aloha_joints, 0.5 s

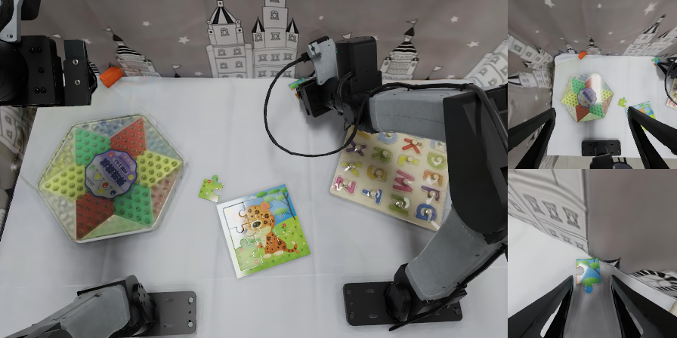R joints 12 107 51 10 -8 -11, 437 -111 34, 64 29 -71, 43 -90 2, 51. L joints 12 76 98 -84 6 10, 271 271 314, 47 0 -88, 0 -100 0, 98. Camera 10 38 684, 35 -3 -94, -4 -100 1
[0.210, 1.324, 1.705, -1.467, 0.100, 0.183, 1.00, 0.218, 1.872, 0.896, 0.173, -0.144, -0.185, 0.52]

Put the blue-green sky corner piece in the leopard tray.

[0.210, 1.324, 1.705, -1.467, 0.100, 0.183, 1.00, 0.208, 1.915, 0.873, 0.267, -0.197, -0.198, 0.52]
